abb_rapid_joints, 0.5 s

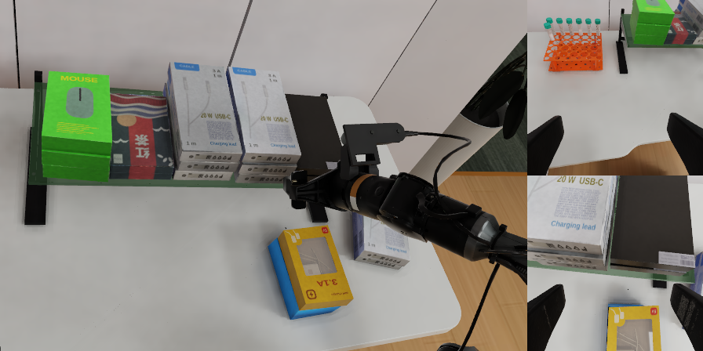R joints 26 73 -42 -39 30 54, 322 -215 207, 67 3 -74, 4 -100 -1, 99. L joints -6 1 -28 -1 65 -2, 101 293 267, 84 -13 -53, -12 -99 6, 100. Camera -110 200 859, 52 -38 -76, -25 -92 29
T_ROB_R: MoveAbsJ [26.0,73.1,-42.5,-38.8,30.5,54.5], vmax, fine, tool0;
T_ROB_R: g_MoveTo 98.8;
T_ROB_L: MoveAbsJ [-6.0,1.5,-28.1,-1.3,65.0,-1.5], vmax, fine, tool0;
T_ROB_L: g_MoveTo 99.8;

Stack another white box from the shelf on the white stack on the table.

T_ROB_R: MoveAbsJ [42.0,83.8,-60.3,-45.2,49.5,72.6], vmax, fine, tool0;
T_ROB_R: g_MoveTo 99.8;
